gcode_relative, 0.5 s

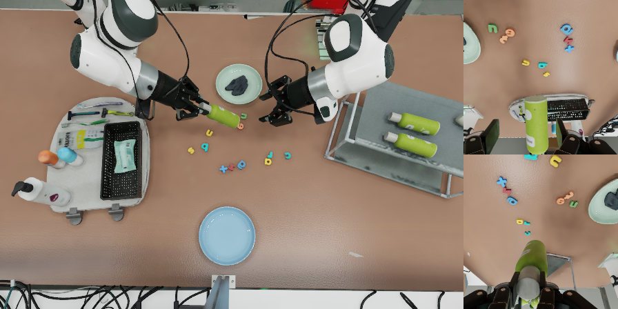R 484 -58 306, 0 70 -71, -100 0 0, 28. L 480 115 292, -4 -69 -72, 100 -5 -1, 70. Camera 882 21 1035, -33 0 -95, 0 100 1

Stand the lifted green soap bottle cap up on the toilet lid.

T1 G91 G1 X15.0 Y-47.2 Z-2.1 A-3.9 B-0.3 C2.7 S0.0
T2 G91 G1 X0.4 Y63.1 Z-1.3 A3.8 B-0.6 C-3.8 S69.7
